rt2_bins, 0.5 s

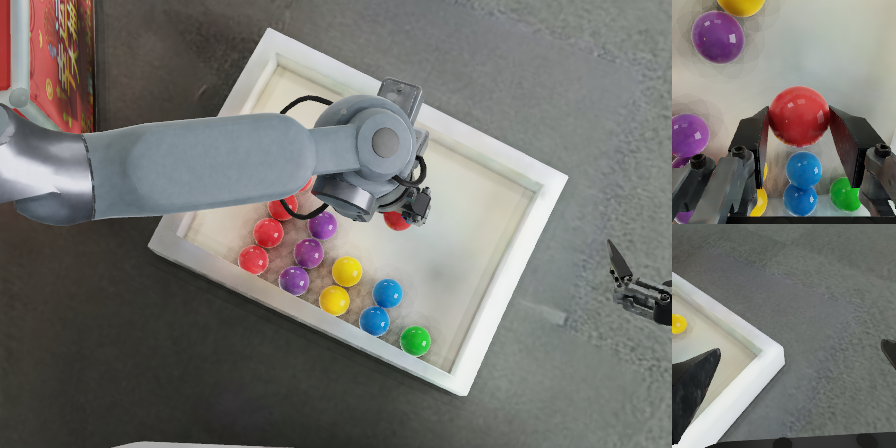R 310 -340 240, 79 21 -58, 27 -96 1, 101. L 343 -76 105, -1 -18 -98, -32 -93 17, 38. Camera 122 -8 1188, 19 1 -98, 4 -100 0

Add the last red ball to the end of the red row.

0 128 128 128 128 128 128 0 166 171 129 128 129 120 173
